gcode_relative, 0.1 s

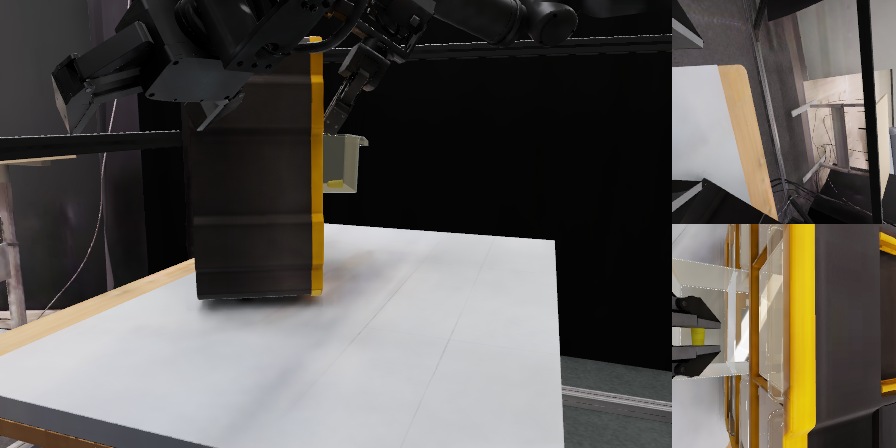R 356 -110 216, 45 26 -86, 49 -87 0, 16. L 365 324 216, 79 -23 -57, -27 -96 1, 107. Camera 43 693 224, 35 -92 -19, -94 -35 0

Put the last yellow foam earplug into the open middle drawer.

T1 G91 G1 X1.6 Y2.3 Z-10.2 A0.0 B0.0 C0.0 S0.0
